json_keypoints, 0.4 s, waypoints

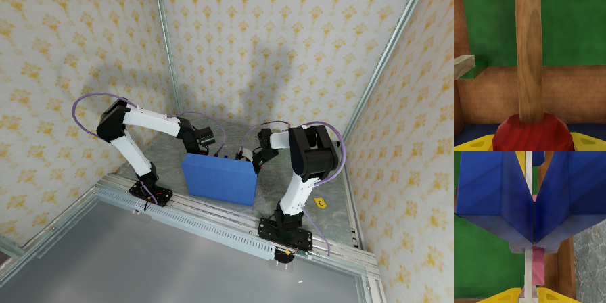R 211 -82 89, -8 63 -77, 99 11 -1, 8. L 145 111 82, 6 -14 -99, -99 -11 -4, 33. Camera -395 -209 710, 73 25 -64, 32 -95 0
{"right": {"points": [220.3, -157.4, 181.7, 197.2, -83.5, 88.9, 224.7, -80.3, 88.7]}, "left": {"points": [137.8, 128.0, 200.6, 118.6, 108.0, 80.8, 171.5, 114.1, 83.2]}}

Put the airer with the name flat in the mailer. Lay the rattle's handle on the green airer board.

{"right": {"points": [226.5, -156.7, 182.5, 208.1, -82.3, 89.7, 228.0, -79.9, 89.8]}, "left": {"points": [139.5, 126.4, 174.8, 136.4, 109.2, 55.7, 156.2, 111.5, 56.5]}}
